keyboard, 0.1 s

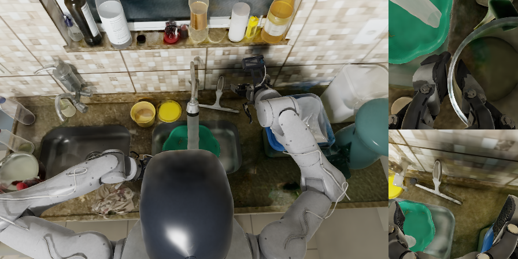R 193 796 533, -18 58 80, 98 1 21, 121. L -125 1036 250, 60 79 8, 18 -3 -98, 7. Camera 1247, 0 92 40, 100 0 0

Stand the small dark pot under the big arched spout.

L> r5 x7
